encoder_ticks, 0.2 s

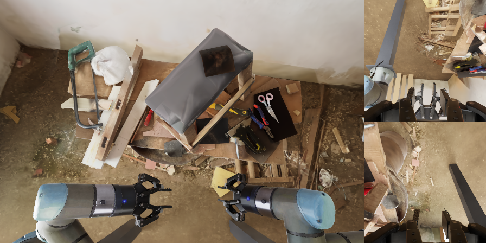R joints 94 -114 133 -116 -60 -78, 299 -109 222, 5 51 -86, -100 9 0, 36. L joints 43 -108 136 -162 -123 30, 290 68 301, -1 -79 -62, 100 0 -1, 41. Camera 337 20 977, 27 1 -96, 1 -100 0
3119,749,3564,732,1365,1160,36,2533,823,3600,203,651,2390,41

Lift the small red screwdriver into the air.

3156,682,3582,806,1363,1115,35,2533,823,3600,203,651,2390,42
